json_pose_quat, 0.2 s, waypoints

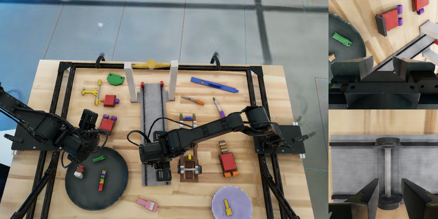R -99 6 69, -1 26 -96, 100 6 0, 24. L -29 247 155, 32 -36 -88, 84 -32 43, 34. Camera -307 -1 1037, 40 -1 -92, 1 -100 2
{"right": {"position": [-0.099, 0.006, 0.069], "rotation": [0.095, -0.679, -0.722, -0.092], "gripper": 0.024}, "left": {"position": [-0.029, 0.247, 0.155], "rotation": [0.244, 0.813, 0.528, 0.036], "gripper": 0.034}}

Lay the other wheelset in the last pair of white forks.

{"right": {"position": [-0.099, 0.010, 0.057], "rotation": [0.096, -0.677, -0.723, -0.092], "gripper": 0.026}, "left": {"position": [-0.030, 0.247, 0.155], "rotation": [0.243, 0.813, 0.527, 0.036]}}
